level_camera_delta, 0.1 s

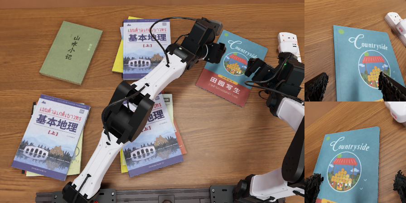R 381 808 399, 1 61 79, 88 37 -30, 89. L 226 809 480, 65 61 46, 74 -38 -55, 63. Camera 897, 0 95 32, 100 0 0

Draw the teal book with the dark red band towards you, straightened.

R501517505501500500474 L506519502501500500499
